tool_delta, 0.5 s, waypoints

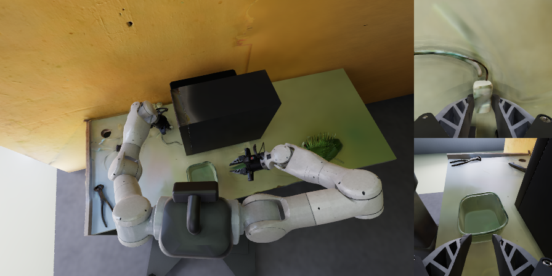R 101 1026 285, -82 58 -4, -5 0 100, 28. L -235 1184 577, 36 93 11, -30 0 95, 19. Camera 1197, -2 92 39, 100 2 0

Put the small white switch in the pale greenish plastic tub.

R500500500500500500501 L502491471497495496481
